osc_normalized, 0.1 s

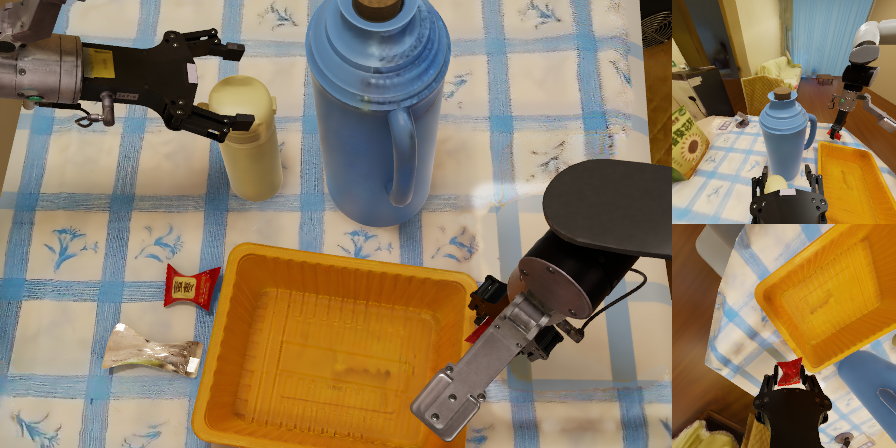R 336 -142 105, 2 7 -100, 67 74 7, 39. L 529 115 253, 16 -89 -44, -98 -17 0, 70. Camera 149 -10 849, 38 4 -93, 1 -100 -4

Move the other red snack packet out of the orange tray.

[0.002, -0.051, -0.052, 0.006, -0.003, -0.058, -0.05, 0.000, 0.000, 0.000, 0.000, 0.000, 0.000, -0.99]
